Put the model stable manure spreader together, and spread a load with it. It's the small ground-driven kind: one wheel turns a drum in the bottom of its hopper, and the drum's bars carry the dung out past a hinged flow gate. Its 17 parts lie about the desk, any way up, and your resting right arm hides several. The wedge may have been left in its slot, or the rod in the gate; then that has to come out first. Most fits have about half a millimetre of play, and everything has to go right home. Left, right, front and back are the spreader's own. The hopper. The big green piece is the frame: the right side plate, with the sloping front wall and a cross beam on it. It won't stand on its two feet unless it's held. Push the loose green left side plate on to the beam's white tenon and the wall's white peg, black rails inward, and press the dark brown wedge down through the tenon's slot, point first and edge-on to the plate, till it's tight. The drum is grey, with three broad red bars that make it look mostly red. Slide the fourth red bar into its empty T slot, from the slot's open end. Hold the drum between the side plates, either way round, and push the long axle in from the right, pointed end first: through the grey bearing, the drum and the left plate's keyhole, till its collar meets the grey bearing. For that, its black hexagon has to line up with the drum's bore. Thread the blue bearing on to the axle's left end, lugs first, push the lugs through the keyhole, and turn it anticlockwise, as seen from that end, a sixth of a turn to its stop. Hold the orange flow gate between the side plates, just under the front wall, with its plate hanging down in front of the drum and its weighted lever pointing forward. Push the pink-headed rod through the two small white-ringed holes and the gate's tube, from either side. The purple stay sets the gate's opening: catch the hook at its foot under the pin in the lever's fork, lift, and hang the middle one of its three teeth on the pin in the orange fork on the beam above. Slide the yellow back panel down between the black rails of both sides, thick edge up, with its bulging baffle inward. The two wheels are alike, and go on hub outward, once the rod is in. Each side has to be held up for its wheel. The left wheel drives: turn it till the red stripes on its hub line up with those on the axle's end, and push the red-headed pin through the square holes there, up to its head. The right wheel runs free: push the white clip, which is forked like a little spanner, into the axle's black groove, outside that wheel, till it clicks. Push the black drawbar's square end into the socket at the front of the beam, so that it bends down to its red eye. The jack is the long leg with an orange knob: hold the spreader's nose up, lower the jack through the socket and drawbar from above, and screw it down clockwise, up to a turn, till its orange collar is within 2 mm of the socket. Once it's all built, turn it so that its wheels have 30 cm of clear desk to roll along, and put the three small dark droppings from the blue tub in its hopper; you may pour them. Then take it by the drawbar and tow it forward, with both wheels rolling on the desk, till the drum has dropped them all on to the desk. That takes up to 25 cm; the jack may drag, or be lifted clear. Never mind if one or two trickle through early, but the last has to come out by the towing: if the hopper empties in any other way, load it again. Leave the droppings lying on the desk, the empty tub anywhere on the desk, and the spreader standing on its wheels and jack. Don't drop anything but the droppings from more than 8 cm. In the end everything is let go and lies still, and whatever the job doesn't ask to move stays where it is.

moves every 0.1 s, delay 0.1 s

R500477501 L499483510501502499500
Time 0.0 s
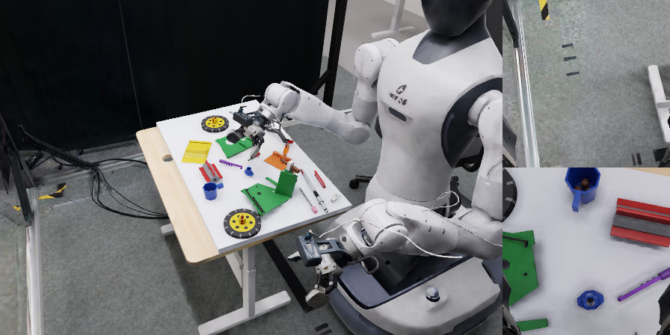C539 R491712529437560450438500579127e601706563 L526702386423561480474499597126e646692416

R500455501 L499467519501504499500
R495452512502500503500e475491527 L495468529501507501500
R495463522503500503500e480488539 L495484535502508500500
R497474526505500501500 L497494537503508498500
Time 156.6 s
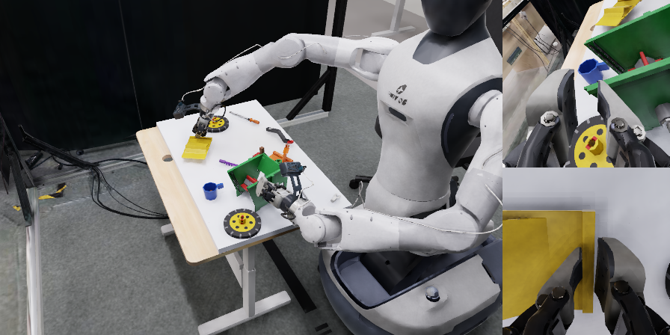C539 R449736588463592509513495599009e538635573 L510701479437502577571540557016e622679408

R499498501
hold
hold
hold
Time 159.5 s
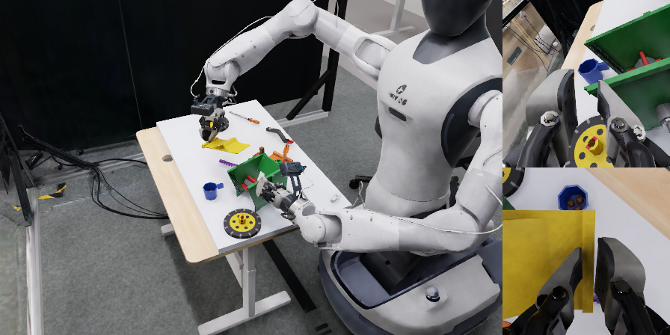C539 R467699526480577440409507540009e546613583 L510701479437502577571540557016e622679408

R510484472491485509492
R510486474491486511492
R510486475491487512492
R510487475492488512492
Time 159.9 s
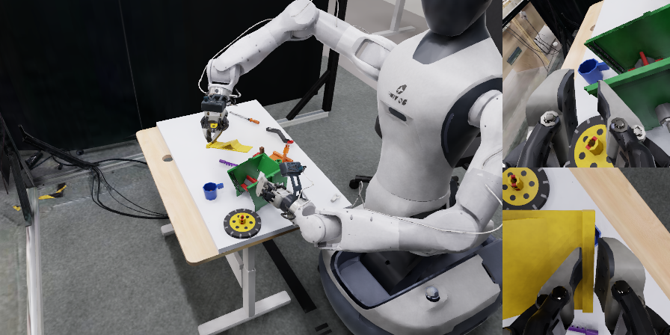C539 R470693516482566427402496520009e547615587 L510701479437502577571540557016e622679408

R510486475492488512492
R510486476492489513492e502511509
R509487477493490514492e502511509
R510486476493490515492
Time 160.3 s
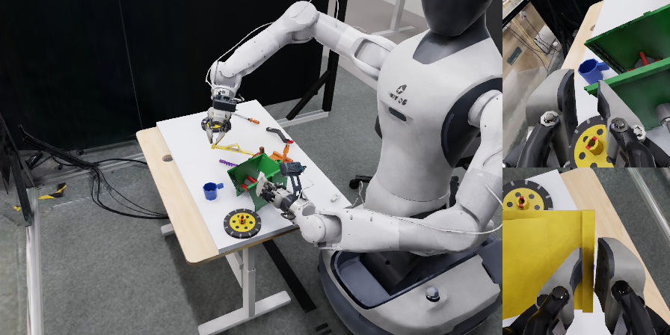C539 R473688507484555418403477504009e548618590 L510701479437502577571540557016e622679408

R511486476494490516492
R511488478495491516492
R510489479496492516492
R510489480497493517492
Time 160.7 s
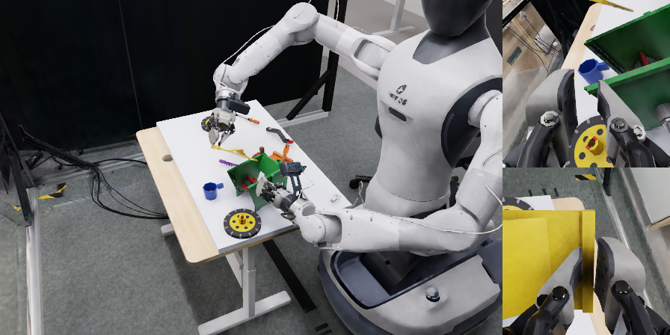C539 R477683498483545413411454494009e548620591 L510701479437502577571540557016e622679408

R510489481497494517492
R510488482498495518492
R510489483499496519492e504505507
R510490484500496518492e504505508
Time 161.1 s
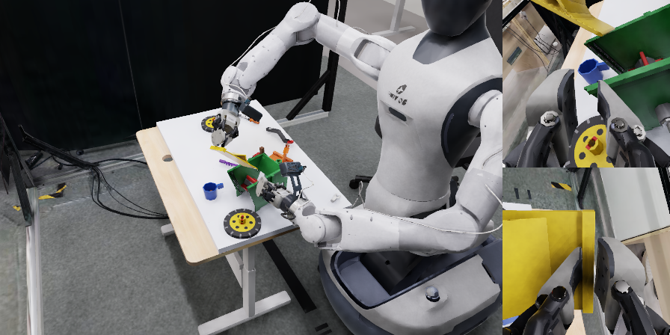C539 R480679491478539410428432488009e549620593 L510701479437502577571540557016e622679408

R509491485501497518492
R509493487502499518492
R509493489502499517492
R506497494501499510492
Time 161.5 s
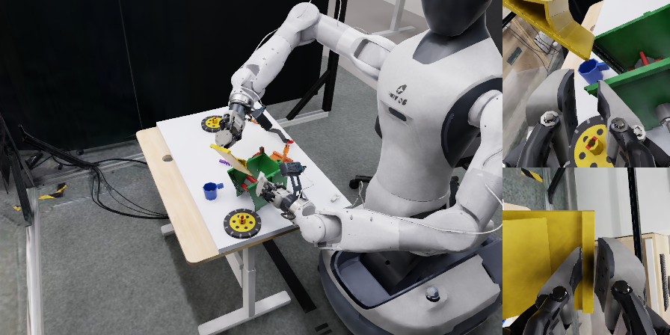C539 R483676486471534411449415484009e551621595 L510701479437502577571540557016e622679408

R505498496503501511492
R504498496504502515492
R507497495502501510492
R505502498502501506492
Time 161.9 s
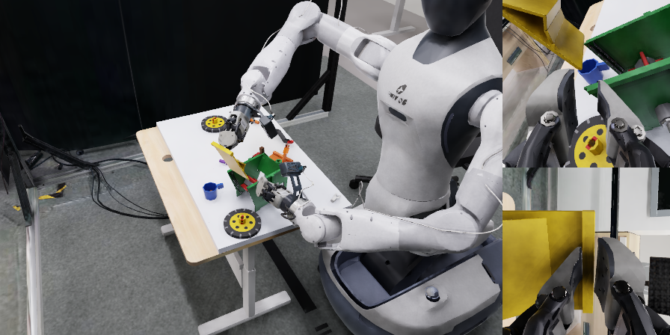C539 R484675484464533413465408480009e552620596 L510701479437502577571540557016e622679408

R504504499502501507492
R505505499502501507492e501506503
R505505499502501507492e501506503
R503502498501501504492
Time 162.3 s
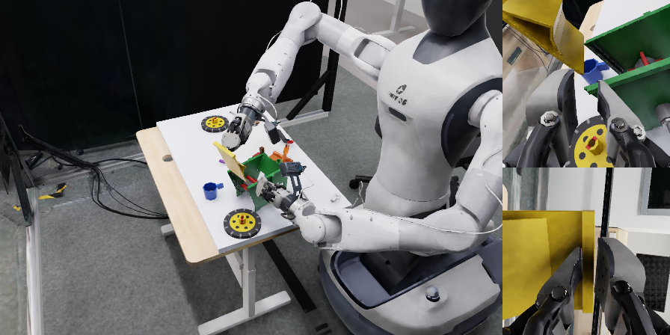C539 R486677484459532415476406477009e552621597 L510701479437502577571540557016e622679408

R502500498
hold
hold
hold
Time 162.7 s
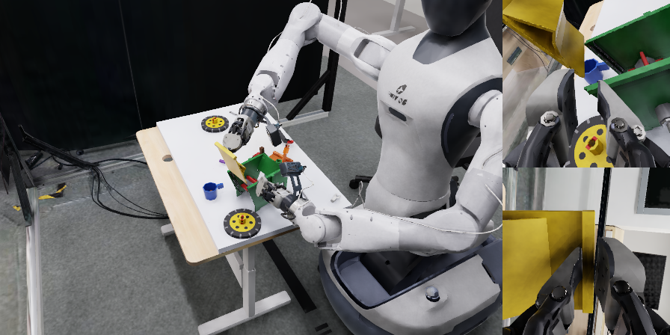C539 R486677484458531415476406477009e552622597 L510701479437502577571540557016e622679408

R501502500500499499492
R501505500500499498492
R500505500
R500502500
hold
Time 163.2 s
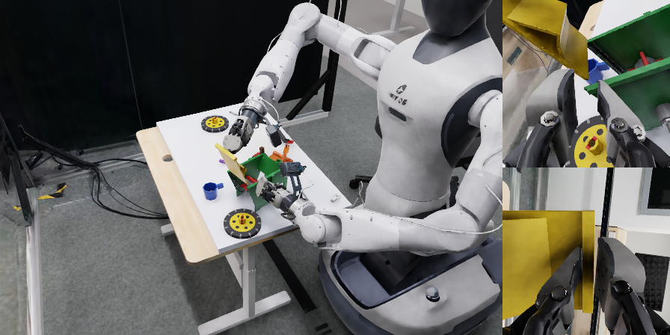C539 R487679484459532415475406477009e552622597 L510701479437502577571540557016e622679408

hold
hold
R501500500
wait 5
R500502501
R500503501
R501504501
R501505502
R501507502
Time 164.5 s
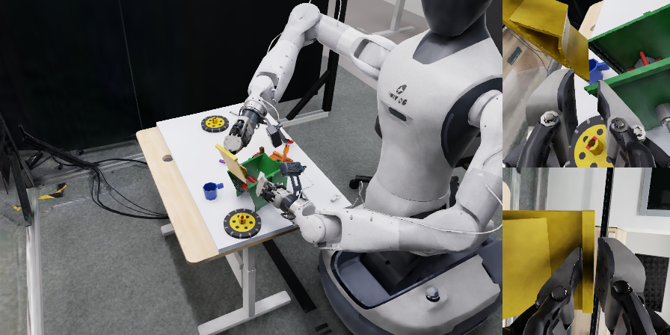C539 R487679484459532414475406477009e552622597 L510701479437502577571540557016e622679408

R502509502
R502507502
R501506502
R501507501
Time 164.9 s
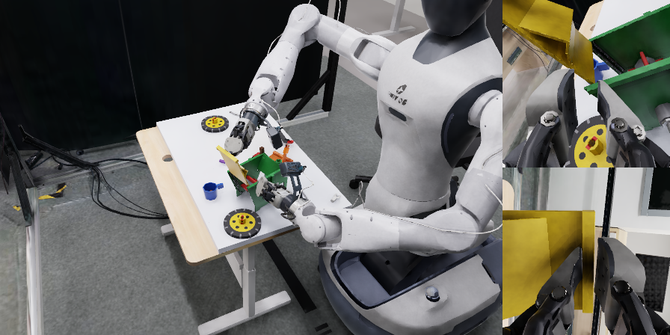C539 R488681484459532414475406477009e552623597 L510701479437502577571540557016e622679408

R501507501
R501505501
R500503501
R500503501
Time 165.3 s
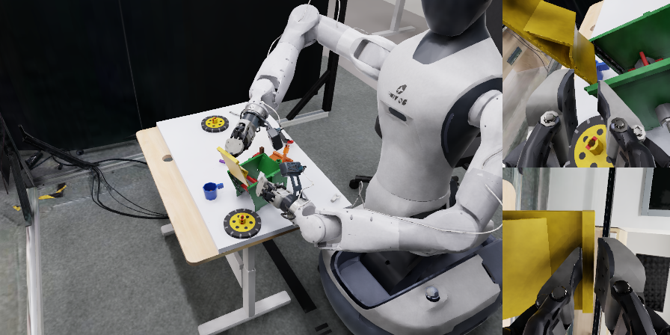C539 R488682485459532414475406477009e552623597 L510701479437502577571540557016e622679408

R500502501
R500502501
R500502501
R500502501
R500502501
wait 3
R501505501
R502508502
R503511502
R503510502
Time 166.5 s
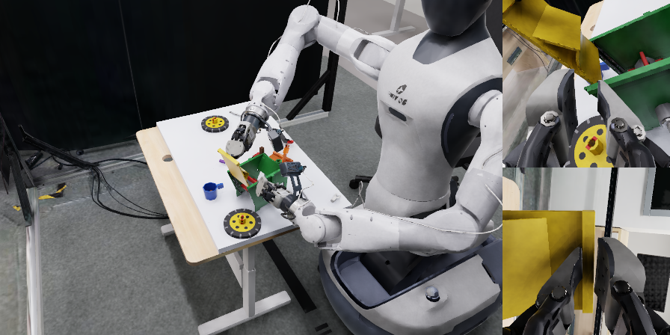C539 R489685485459532415475406477009e552624597 L510701479437502577571540557015e622679408

R503511502
R503510502
R503510503
R503510503
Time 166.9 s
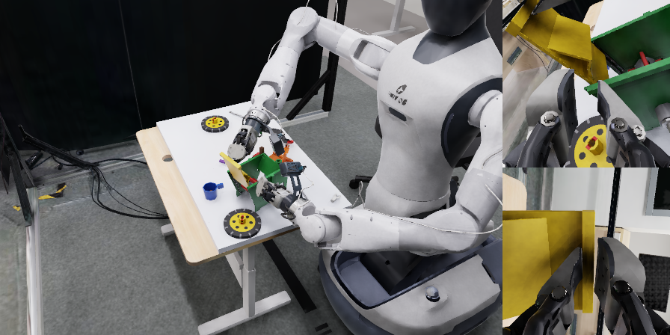C539 R490689486459532415475406477009e551625597 L510701479437502577571540557015e622679408

R503511503
R503511502
R502510502
R502508502
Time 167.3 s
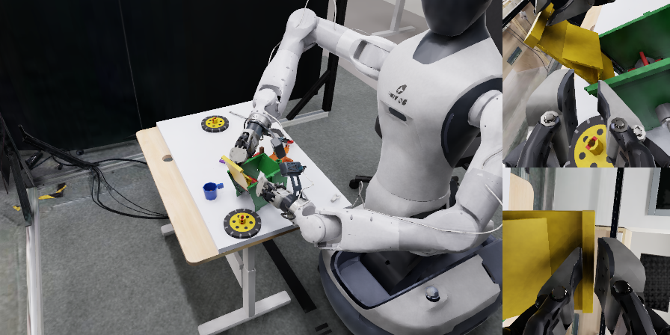C539 R491693487459532415475406477009e551626596 L510701479437502577571540557015e622679408

R502506501
R502506501
R502507501
R501507501
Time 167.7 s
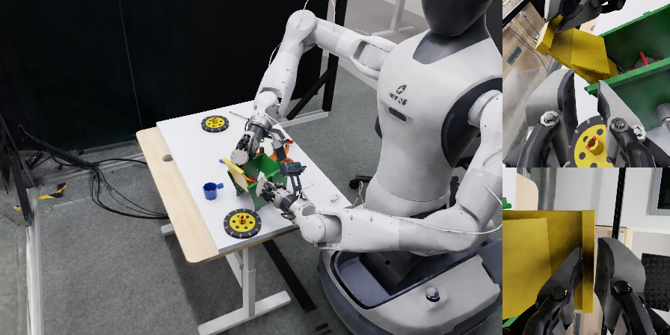C539 R492696488459532415475406477009e551627596 L510701479437502577571540557015e622679408

R501504500e500505501
Re501505502
hold
hold
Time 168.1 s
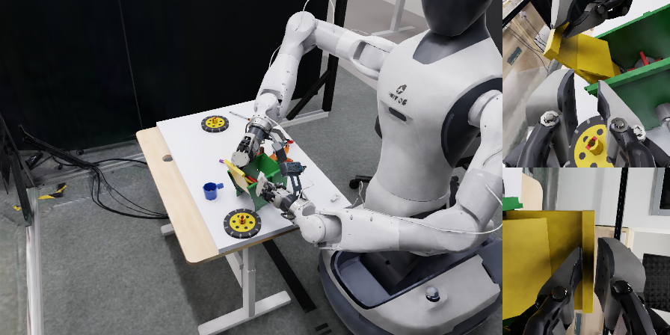C539 R492697488459532415475406476009e551629597 L510701479437502577571540557015e622679408

hold
hold
R502506501
R504513503
R505519505
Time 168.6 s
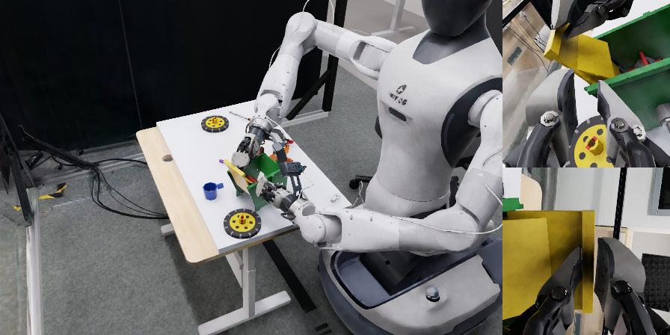C539 R493698488459532414475406477009e550629597 L510701479437502577571540557015e622679408

R505519504
R504513502
R503511502
R503510502
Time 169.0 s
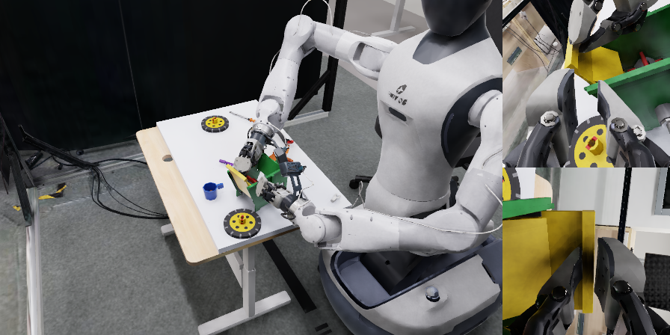C539 R494704490459532414475406477009e550631596 L510701479437502577571540557015e622679408

R504511503
R503510502
R502507501
R502506501
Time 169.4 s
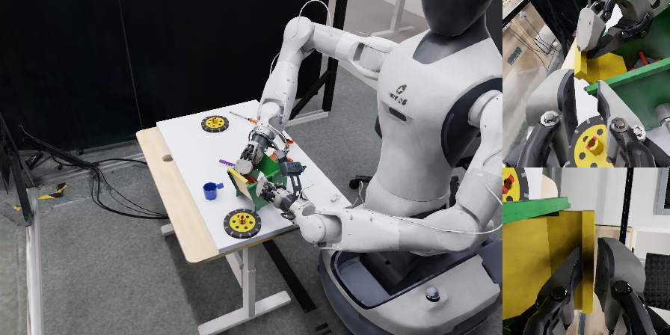C539 R495707491459532415475406477009e549632595 L510701479437502577571540557015e622679408

R502506501
R503508502
R503509502
R503508502
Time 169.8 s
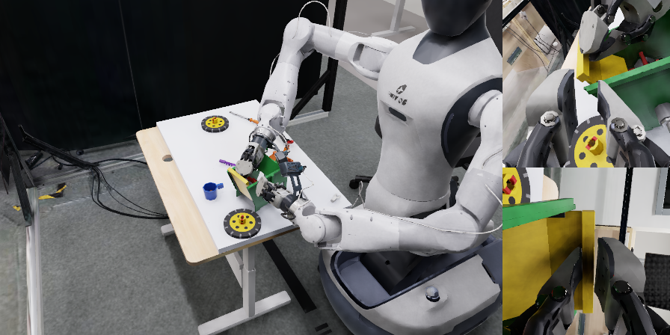C539 R495708491459531414476406478009e549633595 L510701479437502577571540557015e622679408

R502507502
R502507502
R502507502
R502507502
R502507502
R502507502
R502507502
R502507502
R502507502
R502507502
R502506502
R502506502
R501504501
R500501500501499499492
R501504501
R501506502
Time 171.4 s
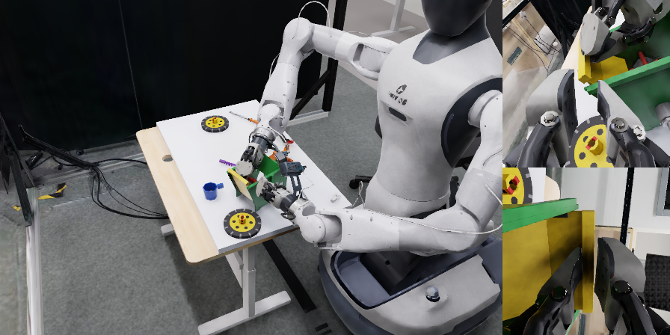C539 R495708491459531414475406477009e549633595 L510701479437502577571540557015e622679408

R502507502
R502506501
R502506501
R502506502
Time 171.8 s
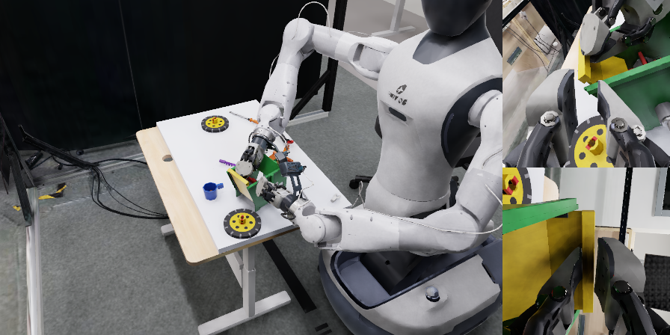C539 R495708491459530414476405478009e549633594 L510701479437502577571540557015e622679408

R502506502
R502506502
R502506502
R502506502
R502506502
R502506502
R502506502
R502506502
R502506502
R502506502
R501504501
R500501500500499500492
R501504501
R501507502
R502507502
R502507502
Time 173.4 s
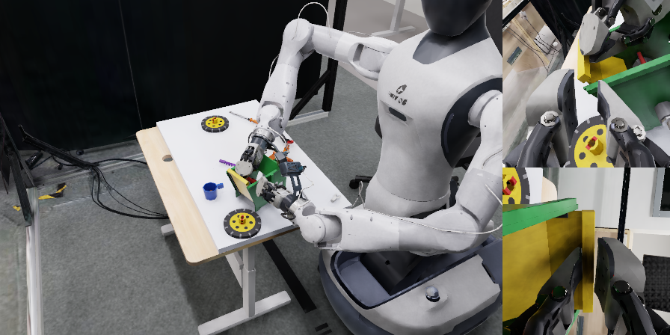C539 R495708491460529413477405479009e548633594 L510701479437502577571540557015e622679408

R502507502
R502507502
R502507502
R502507502
R502507502
R502507502
R502507502
R502506502
R502506502
R502507502
R502507502
R501504501
R500501500501499500492
R501504501
R501507502
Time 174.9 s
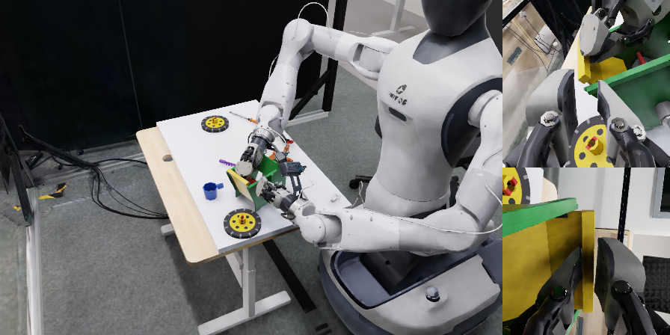C539 R495708490460529413477405478009e548633594 L510701479437502577571540557015e622679408

R501506502
R502506502
R502506502
R501506502
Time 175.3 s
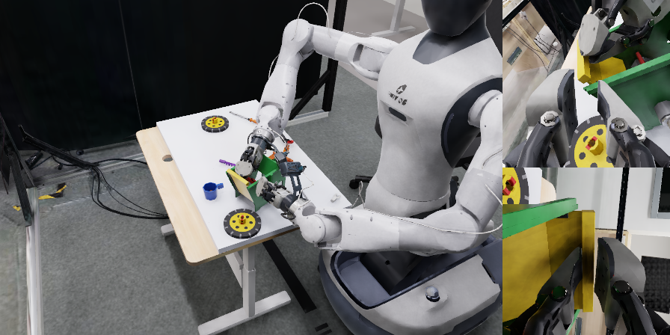C539 R495708490460529413478405479009e548634594 L510701479437502577571540557015e622679408

R501506502
R502506502
R502506502
R501506502
R501506502
R501506502
R501506502
R501506502
R501506502
R501506502
R501504501
R500501500500499499492
R500504501
R501507502
R502507502
R502507502
